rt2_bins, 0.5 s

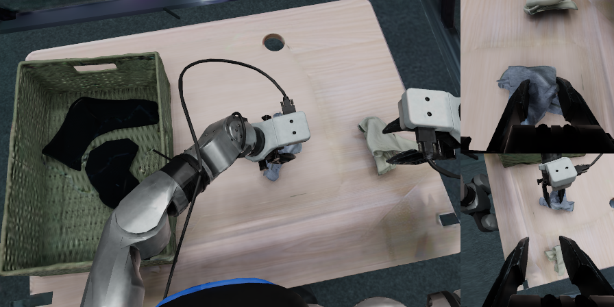R 234 -270 213, 14 55 -83, 97 -26 -1, 40. L 314 -159 58, 5 -68 -74, -100 1 -8, 34. Camera 83 -2 734, 33 -7 -94, -20 -98 0

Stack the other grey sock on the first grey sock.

0 128 128 128 128 128 128 131 133 129 134 128 128 131 102
